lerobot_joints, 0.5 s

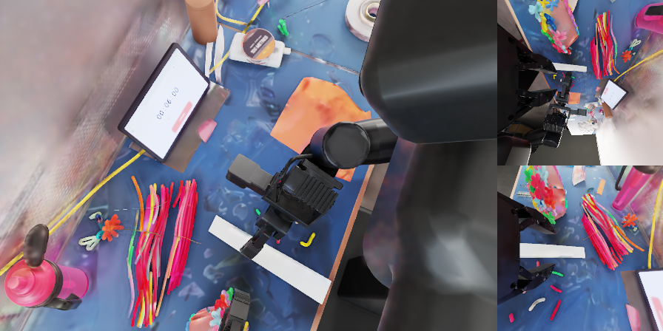R joints 22 -3 33 -114 -59 48 -53, 182 82 66, 23 33 -92, -8 -93 -36, 77. L joints 59 50 44 -134 109 69 5, 156 217 252, 12 -69 -71, -4 -72 70, 41. Camera 147 188 949, 12 -27 -96, -92 -40 0
{"right_j1.pos": 22.4, "right_j2.pos": -3.1, "right_j3.pos": 33.0, "right_j4.pos": -114.2, "right_j5.pos": -58.7, "right_j6.pos": 48.1, "right_j7.pos": -52.6, "right_grip.pos": 75, "left_j1.pos": 59.1, "left_j2.pos": 49.7, "left_j3.pos": 43.9, "left_j4.pos": -134.0, "left_j5.pos": 108.9, "left_j6.pos": 68.8, "left_j7.pos": 4.9, "left_grip.pos": 40}

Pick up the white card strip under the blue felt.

{"right_j1.pos": 18.9, "right_j2.pos": -5.1, "right_j3.pos": 36.8, "right_j4.pos": -111.4, "right_j5.pos": -63.8, "right_j6.pos": 43.7, "right_j7.pos": -55.5, "right_grip.pos": 74, "left_j1.pos": 61.1, "left_j2.pos": 50.9, "left_j3.pos": 43.8, "left_j4.pos": -133.6, "left_j5.pos": 109.1, "left_j6.pos": 67.4, "left_j7.pos": 3.6, "left_grip.pos": 40}
